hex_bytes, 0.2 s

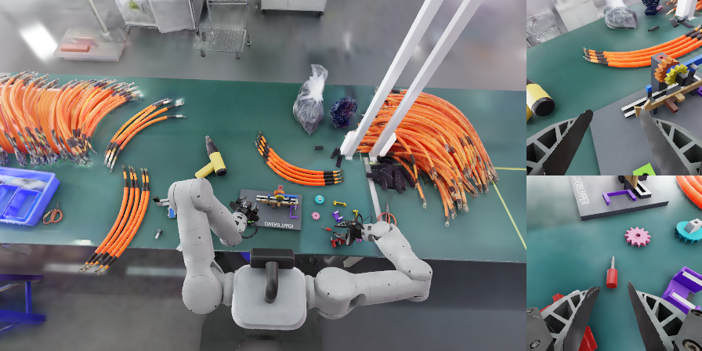R 385 1358 439, -65 70 29, 40 -1 91, 38. L -46 1226 539, 25 57 78, 87 22 -44, 58. Camera 1395, 1 88 48, 100 -1 0

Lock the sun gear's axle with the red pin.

7F97F98248008008008BD800800800800800800487
